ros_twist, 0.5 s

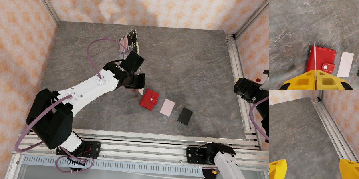R 252 -372 281, 77 -26 -58, -32 -95 0, 66. L 308 29 111, 23 -43 -87, -13 -90 41, 0. Camera 8 51 780, 37 1 -93, 6 -100 1

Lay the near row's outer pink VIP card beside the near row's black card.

right_twist: {linear: {x: 0.000, y: 0.000, z: 0.000}, angular: {x: 0.00, y: 0.00, z: 0.00}}
right_gripper: {position: 0.066}
left_twist: {linear: {x: -0.104, y: -0.198, z: -0.021}, angular: {x: -0.21, y: 0.06, z: -0.20}}
left_gripper: {position: 0.000}
